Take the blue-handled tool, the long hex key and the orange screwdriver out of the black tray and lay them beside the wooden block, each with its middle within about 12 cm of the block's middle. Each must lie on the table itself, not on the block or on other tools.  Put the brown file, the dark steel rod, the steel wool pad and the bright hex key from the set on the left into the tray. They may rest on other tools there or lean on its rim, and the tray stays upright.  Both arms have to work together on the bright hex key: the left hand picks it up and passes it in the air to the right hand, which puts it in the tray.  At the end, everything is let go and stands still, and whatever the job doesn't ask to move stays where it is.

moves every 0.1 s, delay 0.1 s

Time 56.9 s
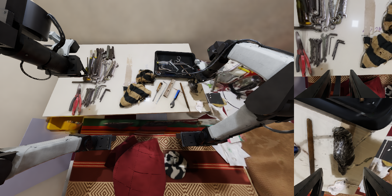C568 R588622327499600499595501530060 L429578310499595533600500501030

hold
R500511501500503500500
R499521503500505500500
R499531501499505500500
R498540495496505501500
R498544491494504501500
R498546489493503501500
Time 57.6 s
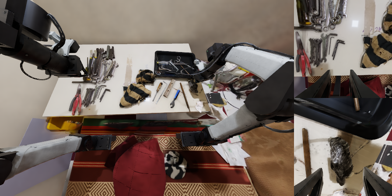C568 R588627330499600505596499528060 L429578310499595533600500501030

R498541488492503501500
R498535489493502501500
R498527490494502501500
R498522490494502501500
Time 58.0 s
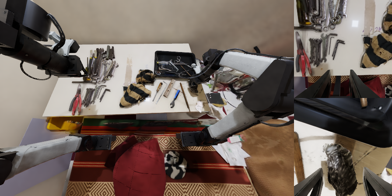C568 R588634330499600504596500527060 L429578310499595533600500501030

R498520491494502501500
R499519492494502501500
R499519492494502501500
R498518493495502501500
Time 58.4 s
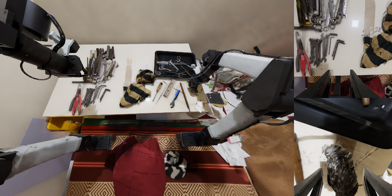C568 R588635330499600503596500527060 L429578310499595533600500501030

R498517493495502501460
R498516493495502501460
R498516493495502500473
R500516493495502499489
